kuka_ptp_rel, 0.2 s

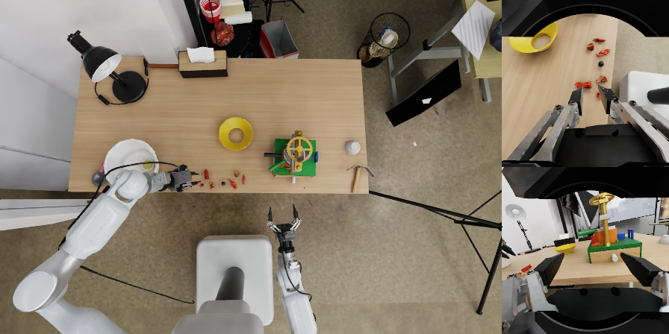R joints -97 65 26 122 27 17 9, 443 -241 92, 99 8 8, 9 -98 -17, 101. L joints -38 -42 82 -82 -59 25 48, 562 113 89, 13 -56 -81, -97 -22 -1, 31. Camera 474 -110 1127, 13 0 -99, -2 -100 0

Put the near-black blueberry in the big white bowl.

L: PTP_REL {A1 0.92, A2 -1.48, A3 -0.31, A4 -0.81, A5 -0.61, A6 0.53, A7 -1.44}
L: GRIP(30.3)
